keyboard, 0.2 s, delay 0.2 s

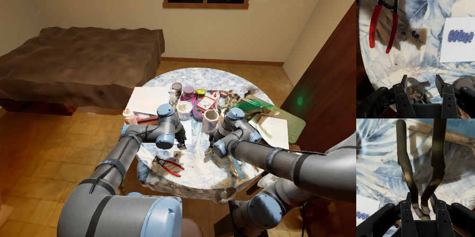R 199 869 470, -25 96 -11, 42 0 -91, 38. L 28 798 472, 30 95 1, 5 -3 100, 55. Camera 937, -1 77 64, 100 2 0

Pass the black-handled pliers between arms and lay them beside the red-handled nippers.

R> a11 r1 w3 e3 x38 L> d2 w4 q1 l1 x1
